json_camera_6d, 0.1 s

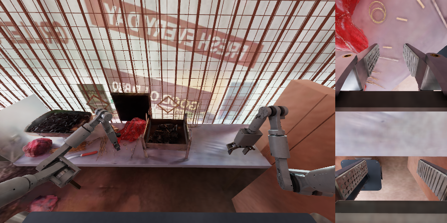R 424 257 672, 0 79 61, 100 0 -1, 81. L -371 258 798, 0 79 62, 63 47 -61, 41. Base. Camera 747, 0 -79 -61
{"right": {"position": [0.424, 0.257, 0.672], "rotation": [0.005, -0.609, 0.793, 1.000, 0.001, -0.006], "gripper": 0.081}, "left": {"position": [-0.371, 0.258, 0.798], "rotation": [0.773, -0.394, 0.498, 0.635, 0.474, -0.611], "gripper": 0.041}, "base": [0.000, 0.000, 0.000]}

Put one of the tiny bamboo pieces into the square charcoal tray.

{"right": {"position": [0.425, 0.257, 0.672], "rotation": [0.005, -0.609, 0.793, 1.000, 0.000, -0.006], "gripper": 0.081}, "left": {"position": [-0.374, 0.271, 0.809], "rotation": [0.817, -0.359, 0.451, 0.577, 0.502, -0.645], "gripper": 0.040}, "base": [0.000, 0.000, 0.000]}
